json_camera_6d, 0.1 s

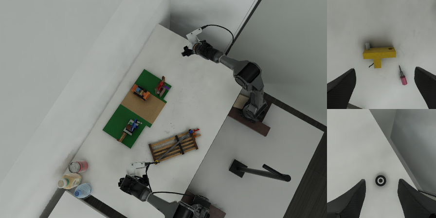R 143 -339 1463, -25 -29 92, 87 -49 8, 44. L -139 363 1323, 2 22 98, 99 -12 1, 83. Camera 1440, 0 -17 -99
{"right": {"position": [0.143, -0.339, 1.463], "rotation": [-0.431, -0.822, -0.372, 0.868, -0.490, 0.080], "gripper": 0.044}, "left": {"position": [-0.139, 0.363, 1.323], "rotation": [-0.119, -0.968, 0.219, 0.993, -0.121, 0.005], "gripper": 0.083}}

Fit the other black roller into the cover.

{"right": {"position": [0.143, -0.339, 1.463], "rotation": [-0.431, -0.822, -0.372, 0.867, -0.491, 0.081], "gripper": 0.044}, "left": {"position": [-0.148, 0.357, 1.344], "rotation": [-0.154, -0.974, 0.168, 0.988, -0.153, 0.019], "gripper": 0.084}}
